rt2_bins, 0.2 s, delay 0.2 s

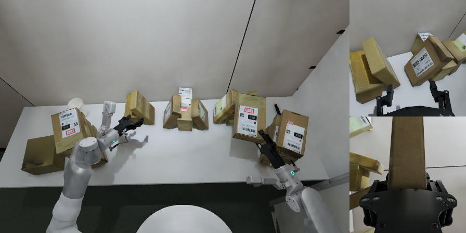R 441 -305 285, 90 43 8, -6 -6 100, 48. L 546 226 244, 78 -43 -46, -35 -90 25, 66. Camera 105 -3 1030, 50 5 -87, 2 -100 -4

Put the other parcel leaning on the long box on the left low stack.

0 124 108 131 125 133 121 246 142 139 117 123 140 154 21
